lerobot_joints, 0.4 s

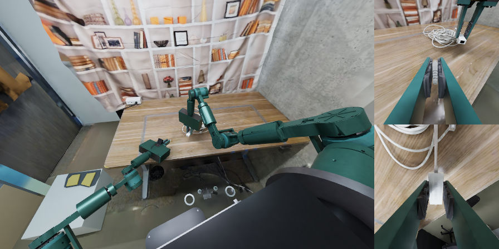R joints -50 95 111 -76 -17 111 55, 558 -275 93, 1 0 -100, -86 -50 -1, 21. L joints 48 98 -29 -52 6 19 -44, 540 -108 92, 55 -74 -39, -79 -61 2, 9. Torso joints 13. Base. Head -24 45. Camera 53 -31 726, 65 -29 -71, -40 -92 0
{"right_j1.pos": -50.5, "right_j2.pos": 94.8, "right_j3.pos": 110.6, "right_j4.pos": -75.6, "right_j5.pos": -16.7, "right_j6.pos": 110.6, "right_j7.pos": 55.4, "right_grip.pos": 26, "left_j1.pos": 48.5, "left_j2.pos": 98.3, "left_j3.pos": -29.2, "left_j4.pos": -51.9, "left_j5.pos": 6.3, "left_j6.pos": 19.1, "left_j7.pos": -43.7, "left_grip.pos": 11, "t1.pos": 13.1, "forward.pos": 0.0, "left.pos": 0.0, "turn_left.pos": 0.0, "pan.pos": -24.0, "tilt.pos": 44.9}

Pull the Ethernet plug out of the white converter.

{"right_j1.pos": -57.3, "right_j2.pos": 85.9, "right_j3.pos": 116.4, "right_j4.pos": -88.0, "right_j5.pos": -10.9, "right_j6.pos": 118.2, "right_j7.pos": 45.8, "right_grip.pos": 0, "left_j1.pos": 49.4, "left_j2.pos": 96.7, "left_j3.pos": -30.7, "left_j4.pos": -51.0, "left_j5.pos": 9.7, "left_j6.pos": 16.7, "left_j7.pos": -46.2, "left_grip.pos": 0, "t1.pos": 13.1, "forward.pos": 0.0, "left.pos": 0.0, "turn_left.pos": 0.0, "pan.pos": -23.9, "tilt.pos": 44.9}
